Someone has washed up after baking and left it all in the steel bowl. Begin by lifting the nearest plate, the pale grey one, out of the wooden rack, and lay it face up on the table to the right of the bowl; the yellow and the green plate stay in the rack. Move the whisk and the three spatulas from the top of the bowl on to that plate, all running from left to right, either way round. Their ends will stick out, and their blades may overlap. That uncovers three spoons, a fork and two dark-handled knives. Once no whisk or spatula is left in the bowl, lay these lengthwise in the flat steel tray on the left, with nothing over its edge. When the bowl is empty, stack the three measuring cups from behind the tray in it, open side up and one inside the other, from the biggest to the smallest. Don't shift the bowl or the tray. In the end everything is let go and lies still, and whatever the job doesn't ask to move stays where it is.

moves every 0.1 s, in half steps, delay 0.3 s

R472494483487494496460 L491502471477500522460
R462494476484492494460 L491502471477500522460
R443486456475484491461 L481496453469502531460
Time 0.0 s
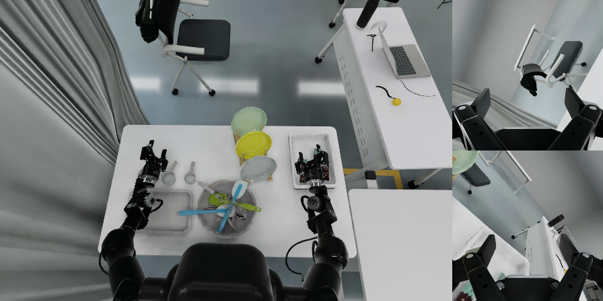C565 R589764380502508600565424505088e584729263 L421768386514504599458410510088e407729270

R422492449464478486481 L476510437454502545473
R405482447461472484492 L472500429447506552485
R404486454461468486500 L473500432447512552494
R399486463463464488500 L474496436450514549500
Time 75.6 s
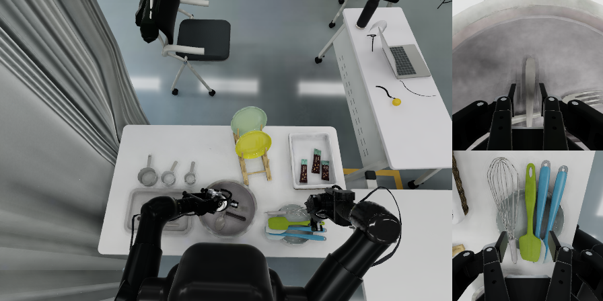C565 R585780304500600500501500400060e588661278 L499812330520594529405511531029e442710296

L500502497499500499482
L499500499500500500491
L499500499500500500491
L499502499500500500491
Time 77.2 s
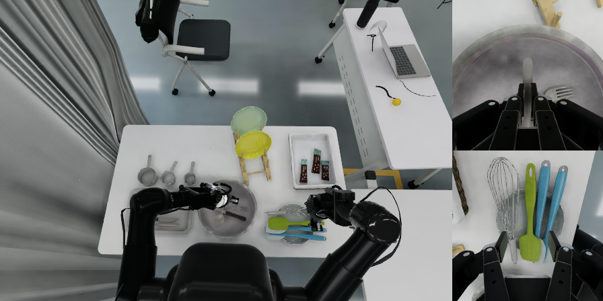C565 R585780304500600500501500400060e588661278 L499793330521594528406512531010e436696299

L407492481498550509491
L376492482498556511491
L379492482498556509491
L380500480496556507491
L379506479497554506491
L381512479497554503491
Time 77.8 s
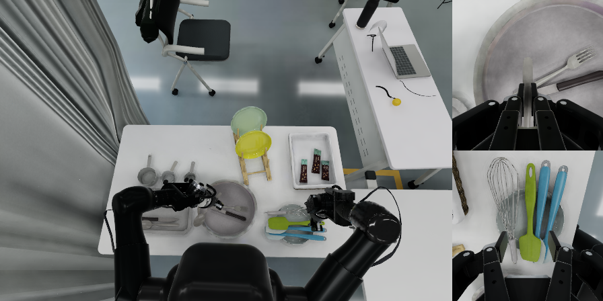C565 R585780304500600500501500400060e588661278 L482793326524595519422508562010e426689298

L384514479499556501491
L384522482500556500491
L387528479499554499491
L391538477499550499491
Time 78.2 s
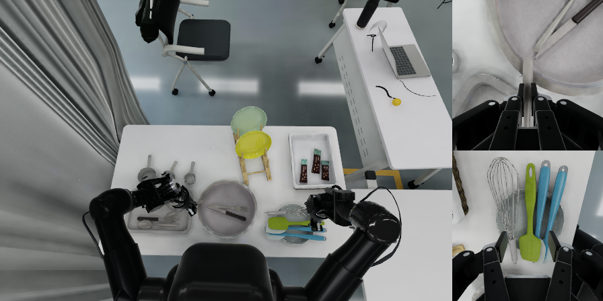C565 R585780304500600500501500400060e588661278 L459795321527596506455507589010e414684294

L398546478500548497491
L437558486499528499491
L470568492499508501491
L498558490
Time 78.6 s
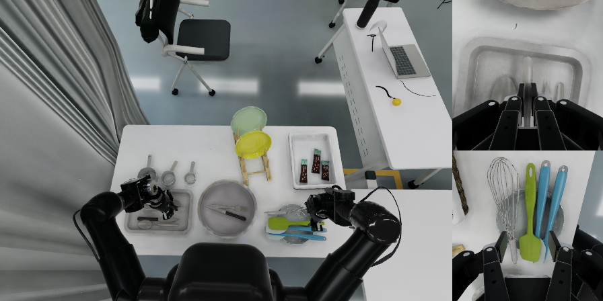C565 R585780304500600500501500400060e588661278 L437801317529596495494507600010e409686292

L501544493
L503522497499500499514
L504508498499500499509
L504500498500500500506
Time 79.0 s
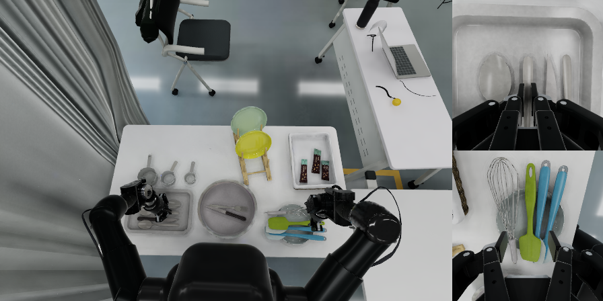C565 R585780304500600500501500400060e588661278 L431812316528596493502507600010e410694292

L503500500
hold
hold
hold
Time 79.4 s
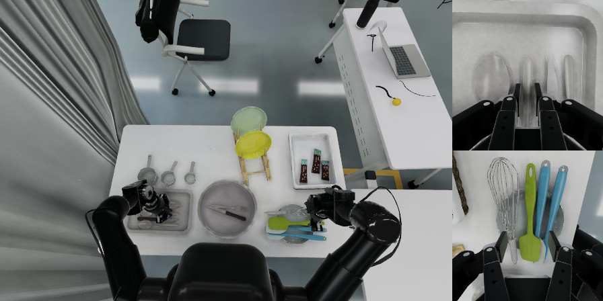C565 R585780304500600500501500400060e588661278 L431813315528596492502507600019e411696292

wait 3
L501460501
L500422503501502499500
L543418506504506498513
L589436503506510497513
L624452497505514494509
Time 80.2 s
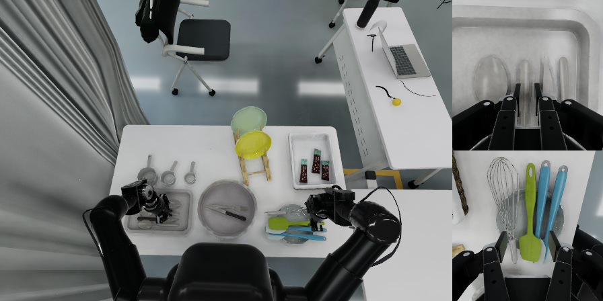C565 R585780304500600500501500400060e588661278 L431809315528596492503508600019e410693292

L627462496505514494500
L630472494505516494500
L631478492505516494500
L631484489504516496500
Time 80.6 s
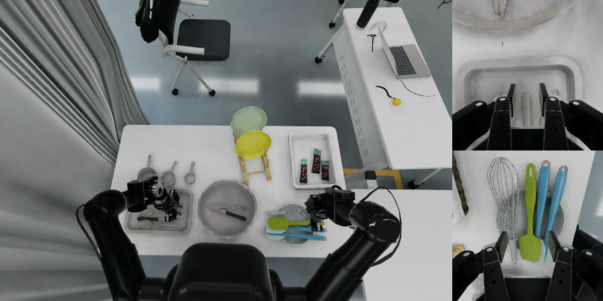C565 R585780304500600500501500400060e588661278 L448797315530595493509505600031e413683294

L631488489506516497500
L633496491507516495500e569526516
L633500491507516495500e570536512
L628510487504514496500
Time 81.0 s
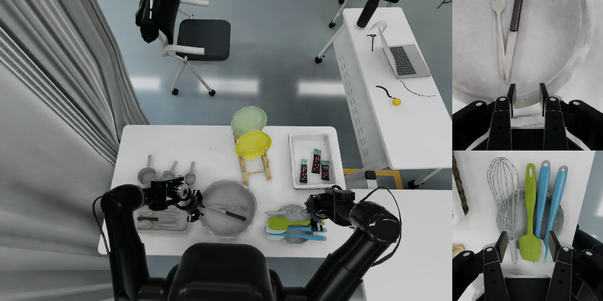C565 R585780304500600500501500400060e588661278 L474793314532594493518501598031e425682298

L630514485504516496500
L579510488501510499500
L529504489
hold
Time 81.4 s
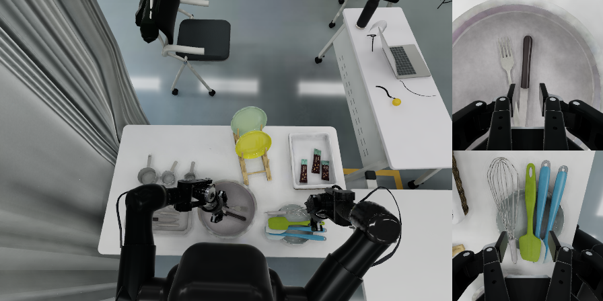C565 R585780304500600500501500400060e588661278 L503794313535594495529494595031e440688300

Le493508499
Le492508500
hold
hold
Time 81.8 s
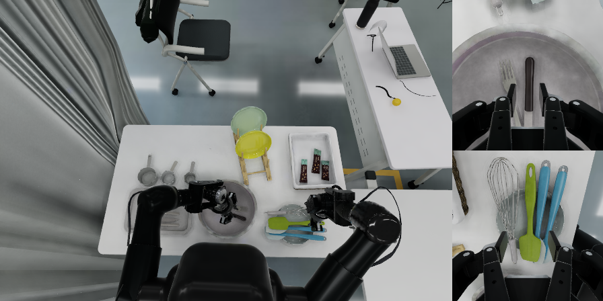C565 R585780304500600500501500400060e588661278 L507794312535594494531494595031e446690300

hold
hold
L500528503
L501554501
L504570493
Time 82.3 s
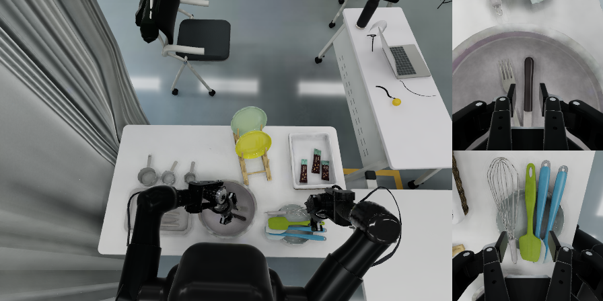C565 R585780304500600500501500400060e588661278 L507794311535594494531495595031e445691300

L505570491
L508552491e506556487
L508534491e499544489
L511526491
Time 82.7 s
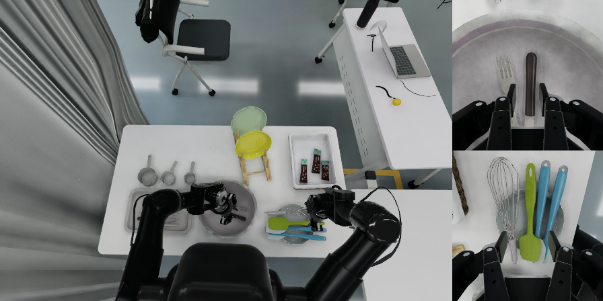C565 R585780304500600500501500400060e588661278 L507806313535594495531494595031e448699298

L510526492
L511518494
L505514494
L503508497500500500469
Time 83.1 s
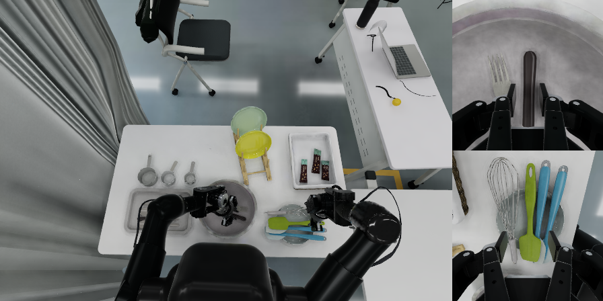C565 R585780304500600500501500400060e588661278 L508811312535594494531494595031e449706297

L501504496500500500469
L501502499500500500481
L500502497500500500485
L500500497500502500485
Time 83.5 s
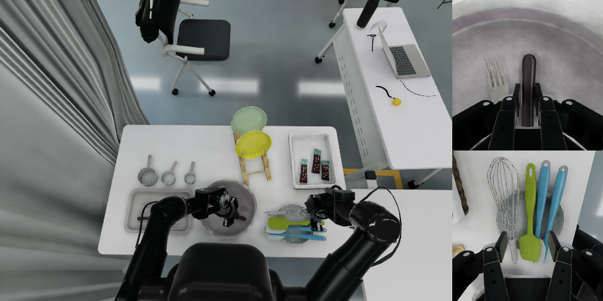C565 R585780304500600500501500400060e588661278 L509813312535594494531494595018e450708296

L500500497500502500485
L500482497
L500464497
L502444504e469470513
L500432508e467466513
L500422506
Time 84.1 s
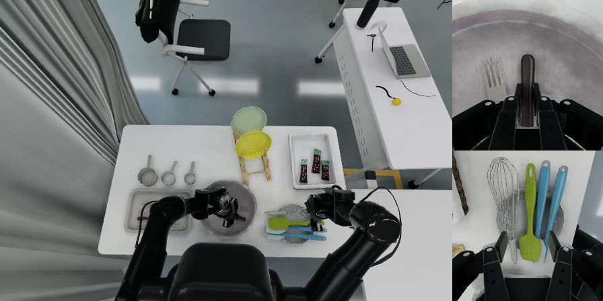C565 R585780304500600500501500400060e588661278 L509811310534594493531495595016e449707296

L500414508
L500442508
L500476508
L500496503
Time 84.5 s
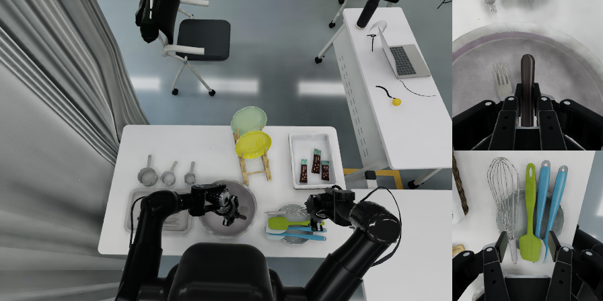C565 R585780304500600500501500400060e588661278 L509798310534594493531495595016e444700299

hold
hold
hold
hold
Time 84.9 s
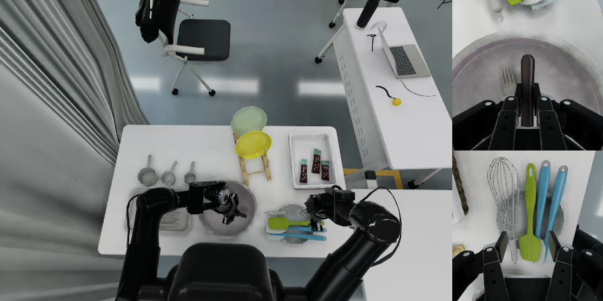C565 R585780304500600500501500400060e588661278 L509793311535594494531495595016e441695299

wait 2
L457496515500494500490
L411490527500490500490
L384492538499486501490
L383494540499486501490
L383498537499486501490
L383502534499486501490
L384508533499488501490
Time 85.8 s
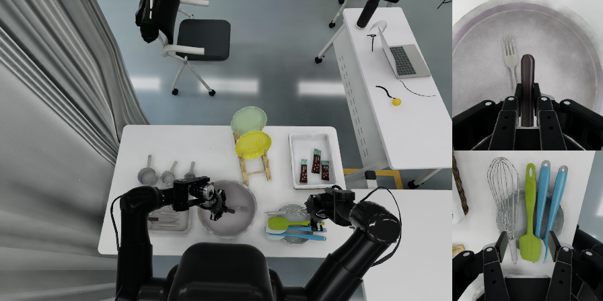C565 R585780304500600500501500400060e588661278 L493792316535594496525495597016e430692299

L383512534499488501490
L381516536499486501490
L381520533499486501490
L383526531499486501490
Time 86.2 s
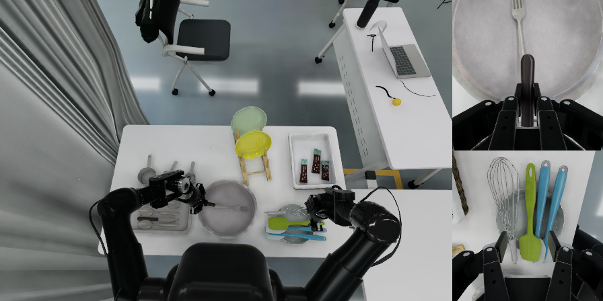C565 R585780304500600500501500400060e588661278 L471792323535594498518496598016e417690295

L384530530499486501490
L392540527499488501490e493526493
L398546524499488501490e504538498
L438556514500494503490
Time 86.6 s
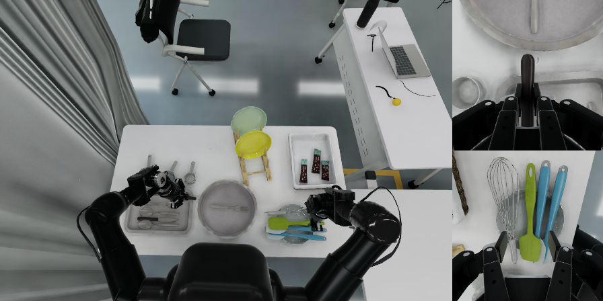C565 R585780304500600500501500400060e588661278 L449795330536593500509496600016e409692292

L473566503
L500560492
L502546491
L504524496497500500514
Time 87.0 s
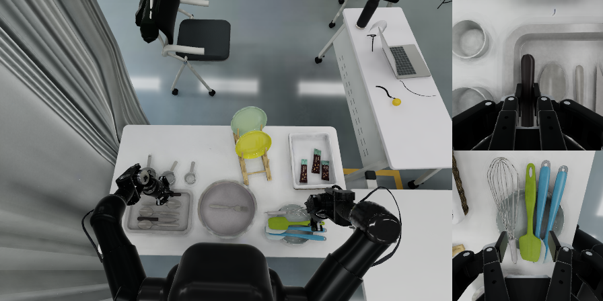C565 R585780304500600500501500400060e588661278 L433804335535594503502495600016e409699291

L501510496497500500509
L501502499500500500507
hold
hold
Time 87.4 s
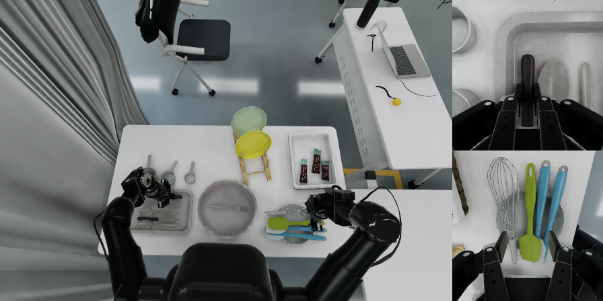C565 R585780304500600500501500400060e588661278 L433812334534594502502497600021e413706291

hold
hold
hold
hold
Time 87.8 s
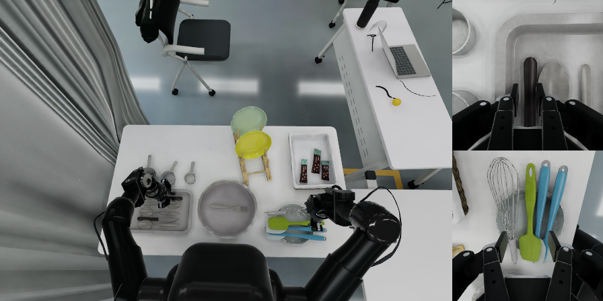C565 R585780304500600500501500400060e588661278 L433812334535594502502497600025e413706291

hold
L499462499
L496422496
L537414498500502500500
L582430493500504500500
L620450484500508500500
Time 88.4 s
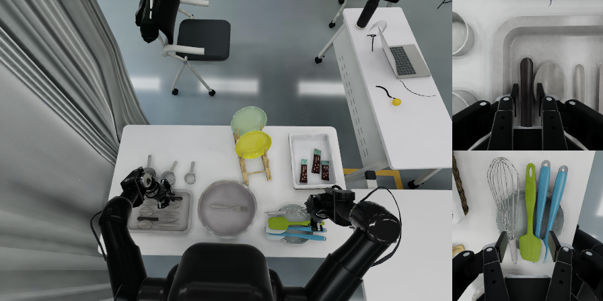C565 R585780304500600500501500400060e588661278 L433808333534594501503498600025e412702291

L624460482500506500500
L632472479497508500500
L631480478499508501500e568484529
L584490484e548490519
